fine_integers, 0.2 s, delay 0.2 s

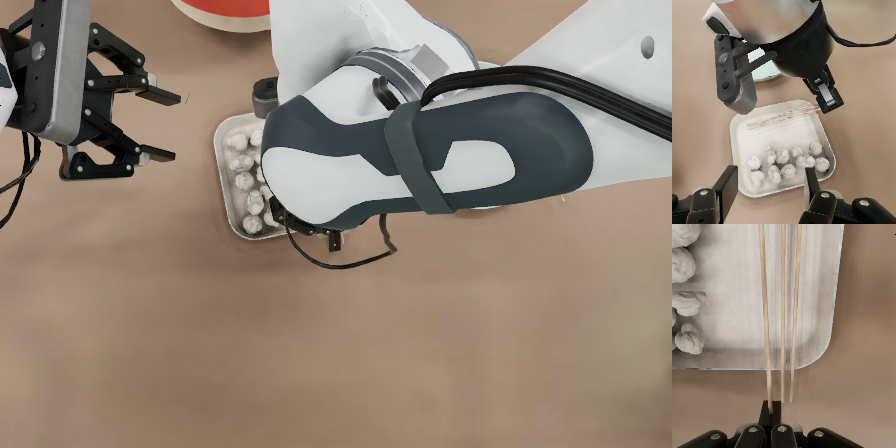R 138 -39 49, -41 -6 -91, 23 -97 -4, 3. L 224 130 171, -2 -70 -72, -100 4 -2, 53. Camera 1 -1 858, 19 -5 -98, 0 -100 5
13757,-3864,4910,30378,3587,-6604,253,22442,12961,17054,17222,-18130,7215,5254

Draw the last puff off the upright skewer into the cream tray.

14075,-3504,4049,30048,3152,-6721,8,21952,13261,17498,17056,-17977,7185,5222
